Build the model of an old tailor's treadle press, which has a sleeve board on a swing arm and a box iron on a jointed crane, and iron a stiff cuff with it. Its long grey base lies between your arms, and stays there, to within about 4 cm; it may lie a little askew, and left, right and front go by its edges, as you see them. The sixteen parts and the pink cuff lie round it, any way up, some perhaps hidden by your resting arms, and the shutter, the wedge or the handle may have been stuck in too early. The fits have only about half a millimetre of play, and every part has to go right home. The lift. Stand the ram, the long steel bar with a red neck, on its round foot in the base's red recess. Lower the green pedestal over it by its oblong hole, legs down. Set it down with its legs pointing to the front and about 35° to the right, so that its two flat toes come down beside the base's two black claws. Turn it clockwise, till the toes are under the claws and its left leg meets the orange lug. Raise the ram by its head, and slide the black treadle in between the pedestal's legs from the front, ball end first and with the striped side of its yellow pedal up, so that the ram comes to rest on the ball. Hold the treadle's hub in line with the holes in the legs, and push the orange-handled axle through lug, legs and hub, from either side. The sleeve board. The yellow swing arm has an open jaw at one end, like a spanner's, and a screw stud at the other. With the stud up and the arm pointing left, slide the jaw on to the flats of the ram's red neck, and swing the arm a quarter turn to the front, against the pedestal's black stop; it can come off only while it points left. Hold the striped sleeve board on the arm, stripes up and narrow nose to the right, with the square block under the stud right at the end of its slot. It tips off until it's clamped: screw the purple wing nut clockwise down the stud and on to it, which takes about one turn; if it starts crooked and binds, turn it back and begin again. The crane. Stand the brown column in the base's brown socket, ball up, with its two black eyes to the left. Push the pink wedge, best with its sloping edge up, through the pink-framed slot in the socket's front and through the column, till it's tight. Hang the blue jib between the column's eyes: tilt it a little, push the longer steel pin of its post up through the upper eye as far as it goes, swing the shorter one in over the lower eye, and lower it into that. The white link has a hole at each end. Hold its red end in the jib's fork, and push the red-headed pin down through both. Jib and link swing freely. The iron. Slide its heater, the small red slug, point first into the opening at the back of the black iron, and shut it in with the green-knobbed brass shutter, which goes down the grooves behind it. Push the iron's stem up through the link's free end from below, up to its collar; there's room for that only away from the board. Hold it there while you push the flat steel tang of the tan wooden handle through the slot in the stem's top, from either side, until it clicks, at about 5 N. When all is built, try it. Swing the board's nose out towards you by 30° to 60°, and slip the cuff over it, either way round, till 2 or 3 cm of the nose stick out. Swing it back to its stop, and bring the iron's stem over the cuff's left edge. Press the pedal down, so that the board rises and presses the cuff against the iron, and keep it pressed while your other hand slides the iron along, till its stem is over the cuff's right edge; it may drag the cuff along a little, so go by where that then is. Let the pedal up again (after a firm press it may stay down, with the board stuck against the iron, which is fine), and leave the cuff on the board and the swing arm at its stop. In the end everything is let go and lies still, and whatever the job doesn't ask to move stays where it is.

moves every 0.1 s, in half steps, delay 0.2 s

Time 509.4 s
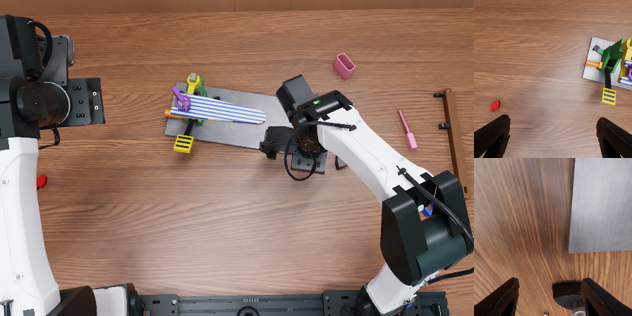C571 R538711324511599506516492598052 L433648328496588548600500508069

R499488514509500495500
R502482496506506500518
R503476476501510507518
R505458463505518512509
R506442455509526516500
R502426453511536519500
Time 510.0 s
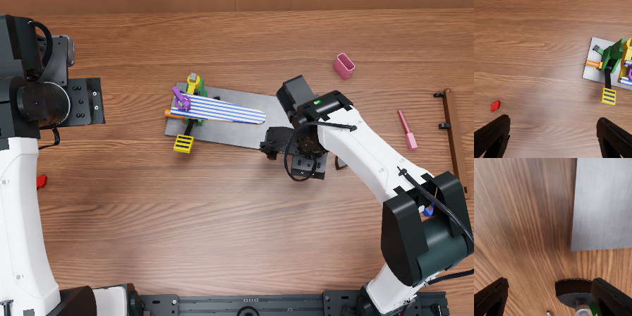C571 R539709321510599505519493598070 L433648328496588548600500508069

R502424453511542522500
R498422459511546525500
R498422464511548525500
R495422476511548525500
R489416488512550526500
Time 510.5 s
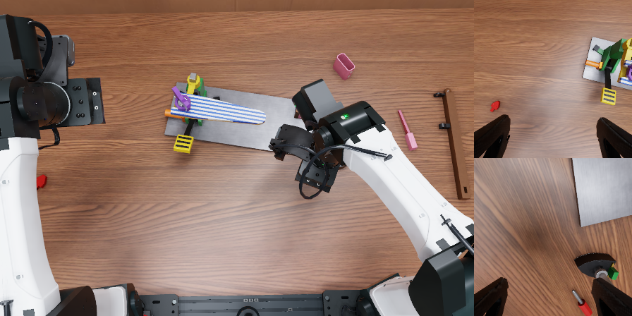C571 R539694313500599510542491590070 L433648328496588548600500508069

R483406505517550528500
R478402514519552528500
R474402522517552528500
R471404525517550528500
R468410530515548527500
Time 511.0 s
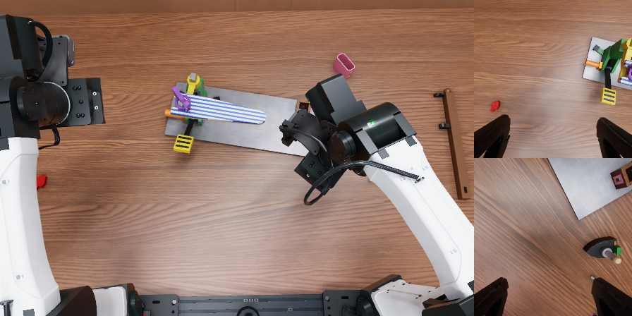C571 R537679312491598518567493574070 L433648328496588548600500508069

R468420533513546524500
R470438532509538519500
R473452527506530516500
R479462521505522512500
R480466520505516509500
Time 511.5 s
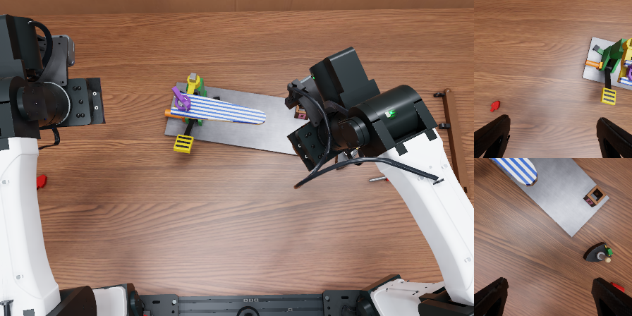C571 R531665319484594528584498554070 L433648328496588548600500508069

R486476512505512506500
R492484507504508505500
R495486504504504502500
R495486504
R495488504
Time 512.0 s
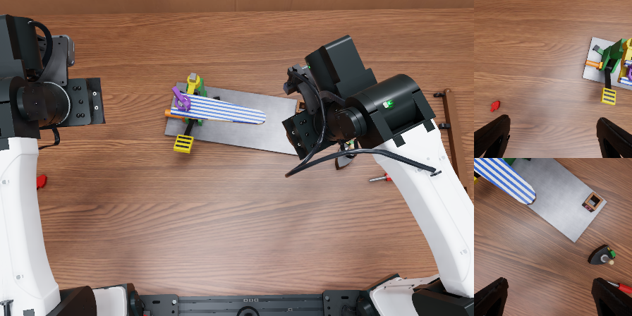C571 R529663321483594530588501548070 L433648328496588548600500508069

R497488503
R497488503
R497488503
R497488503
R497488503
R497488503
R497488503
R497490503
R498492501
R500496500
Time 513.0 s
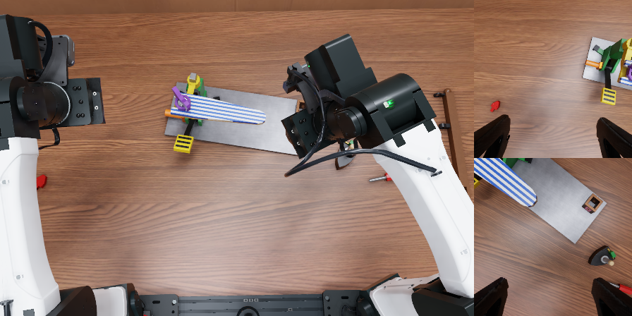C571 R529662321482593531588501548070 L433648328496588548600500508069

hold
hold
hold
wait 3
R501508504503496503482
R500518506504490505482
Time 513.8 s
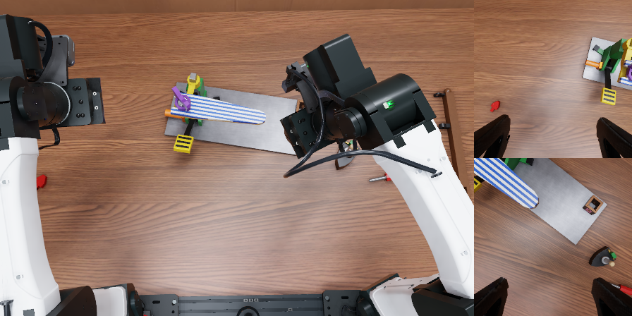C571 R528661321482593531588501548070 L433648328496588548600500508069

R501536504507482505491
R504548499508474506500
R507556499509466511500
R506562498511458512500
R505568496511454512500
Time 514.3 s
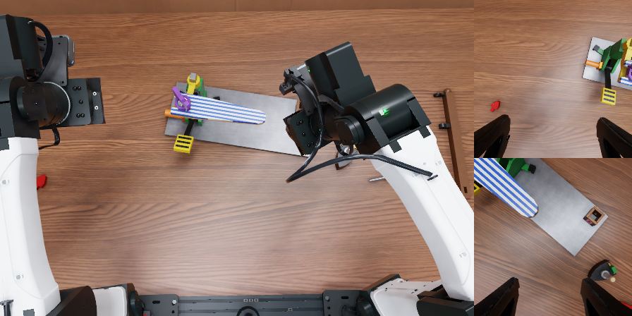C571 R528667325476590537584500555052 L433648328496588548600500508069

R500572494511450512500
R498572494513448512500
R498572494515446514500
R496570493515446514500
R496570493513446515500
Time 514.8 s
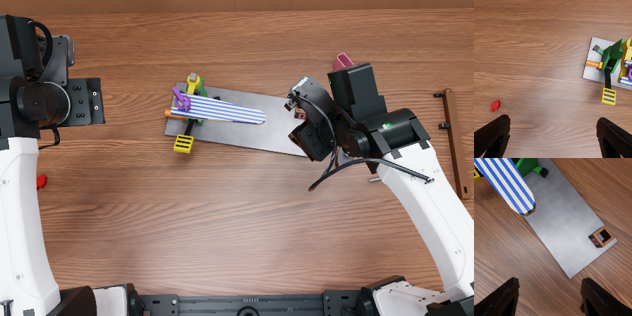C571 R529680328462584538570499572052 L433648328496588548600500508069

R493572492513446515500
R493580492513446515500
R494584490512446516500
R494576487512450516500
R491556484508460515500
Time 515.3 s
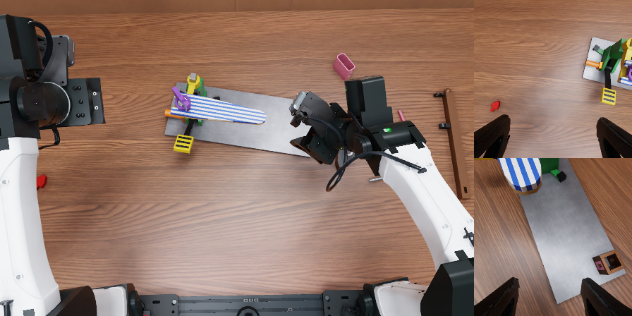C571 R530693332445576535548493588052 L433648328496588548600500508069

R493544483506464513500
R492538485508468515500
R497540487506472513500
R497534484504476510500
R495528483502480511500
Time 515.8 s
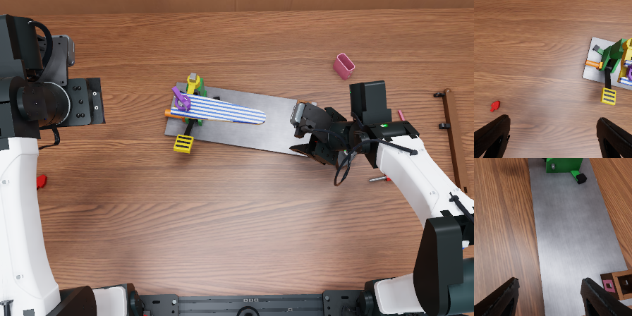C571 R530702333435571528529489595052 L433648328496588548600500508069

R498526486502484511500
R499528487501486510500
R500526484499490508500
R500524484499488508500
R501526483498488510500
